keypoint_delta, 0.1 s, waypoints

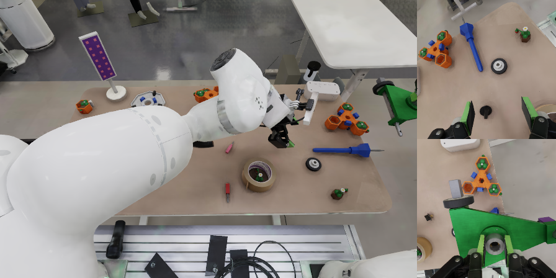R 567 437 424, -3 98 19, 98 7 -21, 30. L 247 552 387, 65 76 -4, -31 22 -93, 72. Camera 721, -2 83 56, 100 2 0

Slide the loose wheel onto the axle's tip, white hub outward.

R501500500529503493470499506 L548573498508482476500506492
